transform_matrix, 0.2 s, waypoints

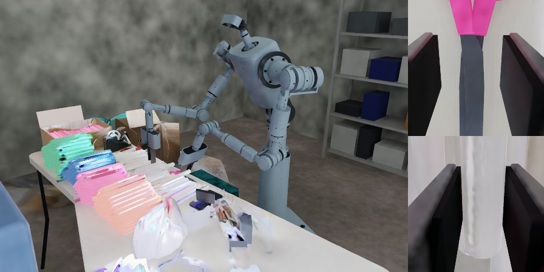R 617 -220 70, -1 2 -100, 33 -94 -2, 19. L 465 -75 47, 22 -40 -89, -89 -46 -1, 30. Base. Head 0 63. Camera 904 1623 887, -29 -89 -34, -95 31 0
right matrix: 0.944 0.331 -0.011 0.617 0.331 -0.944 0.019 -0.220 -0.004 -0.022 -1.000 0.070; gripper: 0.019
left matrix: 0.404 -0.888 0.218 0.465 -0.792 -0.459 -0.404 -0.075 0.459 -0.010 -0.889 0.047; gripper: 0.030
base: 0.000 0.000 0.000
head: 0.000 1.098

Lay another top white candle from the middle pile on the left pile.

right matrix: 0.938 0.347 -0.002 0.614 0.347 -0.938 0.019 -0.207 0.005 -0.019 -1.000 0.102; gripper: 0.006
left matrix: 0.405 -0.889 0.213 0.459 -0.794 -0.458 -0.400 -0.064 0.453 -0.007 -0.891 0.085; gripper: 0.031
head: 0.000 1.096
